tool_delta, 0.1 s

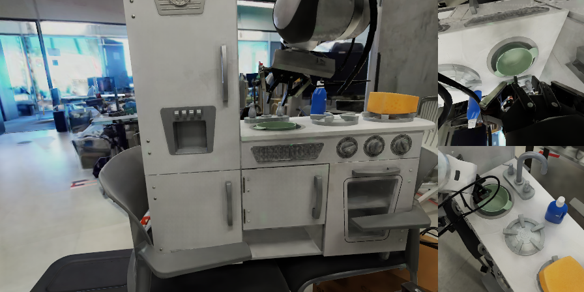R 164 49 717, -17 82 55, -98 -21 3, 40. Camera 215, -1 24 97, 100 5 0

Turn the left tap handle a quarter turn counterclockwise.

R495519487495484479506
